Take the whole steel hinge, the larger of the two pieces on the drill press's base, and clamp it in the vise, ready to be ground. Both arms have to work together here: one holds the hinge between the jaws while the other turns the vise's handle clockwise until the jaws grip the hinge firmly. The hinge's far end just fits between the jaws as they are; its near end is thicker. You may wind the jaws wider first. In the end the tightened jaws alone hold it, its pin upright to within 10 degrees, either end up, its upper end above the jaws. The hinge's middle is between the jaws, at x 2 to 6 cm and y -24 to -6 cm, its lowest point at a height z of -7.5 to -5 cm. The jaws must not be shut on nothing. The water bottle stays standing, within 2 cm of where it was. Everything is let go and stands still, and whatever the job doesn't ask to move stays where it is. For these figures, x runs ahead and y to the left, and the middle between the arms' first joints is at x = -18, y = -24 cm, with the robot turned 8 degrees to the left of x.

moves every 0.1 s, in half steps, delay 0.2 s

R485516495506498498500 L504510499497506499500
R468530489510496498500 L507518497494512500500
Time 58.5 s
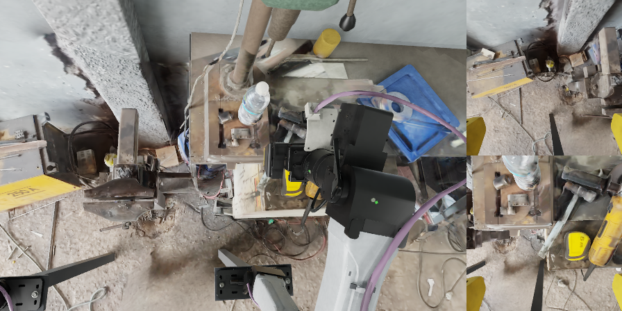C573 R553633287499590543600500502094 L377629283500587549600500499094

R450548491525496499491 L517534494491526499495
R439546504542498499491 L526544490489540498495
R438552523556502502487 L534552489488548496494
R440554544564506506491 L537550490490554497500
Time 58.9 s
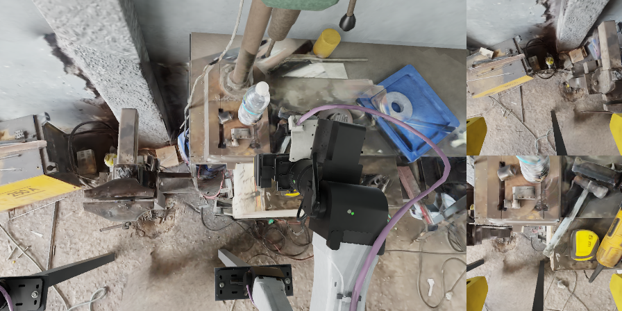C573 R547642284498589545600499506088 L378632283503589546600500493091

R446564561564508506490 L539550490492556495494
R450568570562508506494 L539548490493558494495
R456564576559508508492 L541548491496558491494
R461558577557510509495 L541550491498560490500
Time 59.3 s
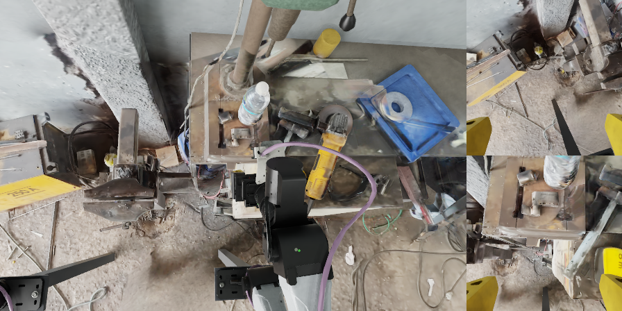C573 R536659283495578562600498510074 L382640281514592538595498470084

R468550578555510509493 L542552493500560487494
R469548578553510510495 L542550493501560485500
R478538577547510510494 L542550493504558483494
R481524574546510508500 L544550492506558481500
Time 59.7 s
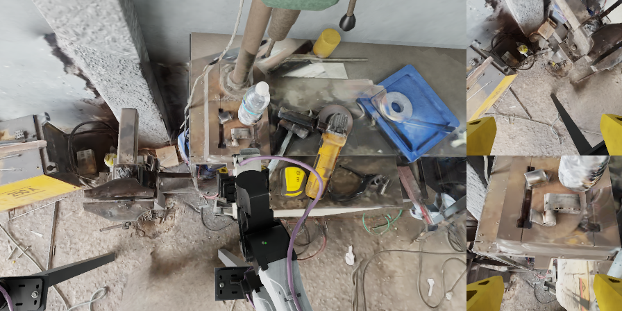C573 R530679290496568574600497509065 L387649278526592529584493446077

R486490570544510509500 L545550489507556478494
R486468561542508510500 L546550491509556478500
R490452547536508510500 L548550491510556475493
R492458531529506508500 L548550491512556474495
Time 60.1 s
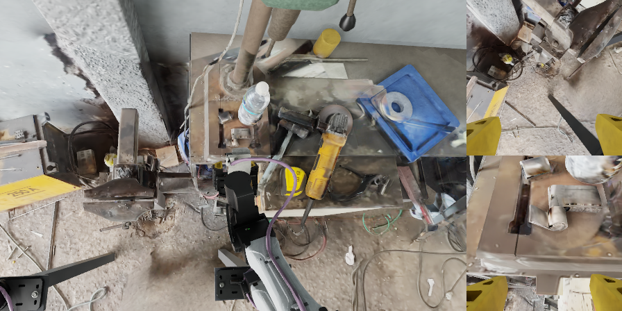C573 R528690296498560580600496506061 L392658276538590520566488426070

R496472517517504506500 L550550490515554471494
R498486507510502505500 L551550487516552468500
R500492504507502502500 L553548487518552468493
R499494503 L553546487519550465495
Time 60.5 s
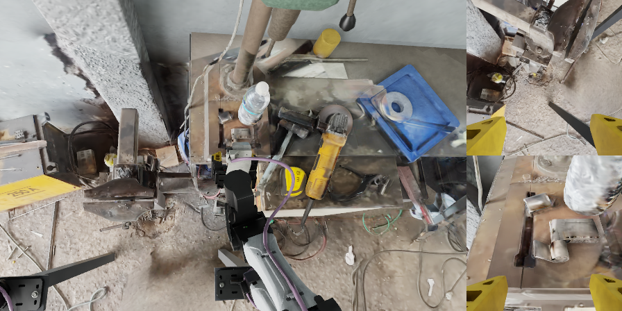C573 R527686301498550586600499503061 L397668275550586511544486411062

R499496503 L553546488523548464493
L555546488526548462495
L549532494527540464500
L542520499527534469500
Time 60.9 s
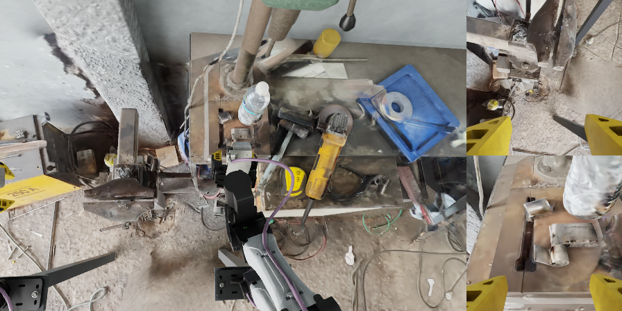C573 R527685301498548588600499503061 L403677273562578504521488403053

L530502501521520475500
L525494497512512481500
L519490495505506485500
L518490491500504487500
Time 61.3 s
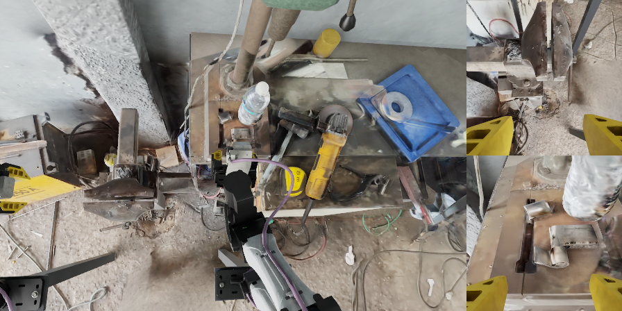C573 R527685302498547588600499502061 L406682273570572502505499400052

L517492489496502489500
L517492487495502487500
L515492488494500489500
L510494488493500492500
